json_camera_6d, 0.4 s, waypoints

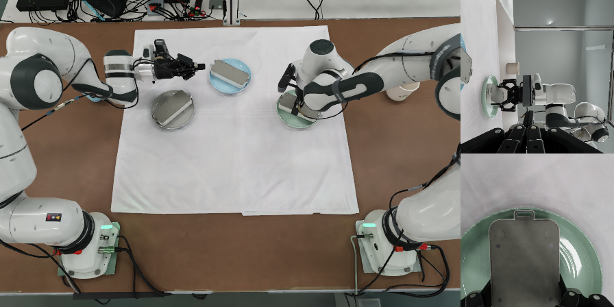R 284 -195 1152, 1 36 93, 46 -83 31, 71. L -106 -325 1029, 100 -4 -6, -6 -35 -93, 1. Camera 1033, -1 -36 -93
{"right": {"position": [0.284, -0.195, 1.152], "rotation": [-0.890, -0.422, 0.170, 0.455, -0.834, 0.312], "gripper": 0.071}, "left": {"position": [-0.106, -0.325, 1.029], "rotation": [-0.014, -0.935, 0.354, -0.065, -0.353, -0.933], "gripper": 0.001}}

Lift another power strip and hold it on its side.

{"right": {"position": [0.285, -0.198, 1.141], "rotation": [-0.890, -0.422, 0.170, 0.455, -0.834, 0.312], "gripper": 0.030}, "left": {"position": [-0.105, -0.324, 1.026], "rotation": [-0.025, -0.934, 0.357, -0.006, -0.357, -0.934], "gripper": 0.000}}
